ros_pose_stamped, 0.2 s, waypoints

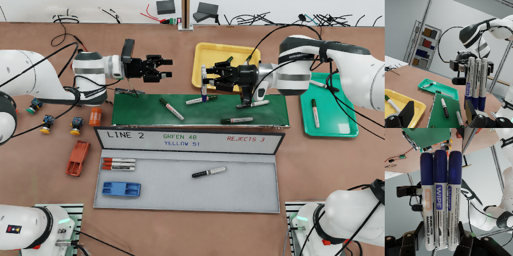R 482 -70 327, 1 100 -5, -95 3 31, 51. L 551 53 269, 0 -100 0, -94 0 35, 76. Camera 7 3 1092, 34 -3 -94, -1 -100 3
right_pose: {position: {x: 0.4817, y: -0.0696, z: 0.3268}, orientation: {x: -0.420, y: 0.590, z: 0.556, w: 0.409}}
right_gripper: {position: 0.0507}
left_pose: {position: {x: 0.5508, y: 0.0531, z: 0.2688}, orientation: {x: 0.581, y: -0.405, z: 0.404, w: 0.579}}
left_gripper: {position: 0.0758}

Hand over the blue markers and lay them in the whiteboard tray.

right_pose: {position: {x: 0.5478, y: -0.0344, z: 0.2994}, orientation: {x: -0.405, y: 0.580, z: 0.578, w: 0.407}}
right_gripper: {position: 0.0110}
left_pose: {position: {x: 0.5510, y: 0.0531, z: 0.2689}, orientation: {x: 0.582, y: -0.404, z: 0.404, w: 0.579}}
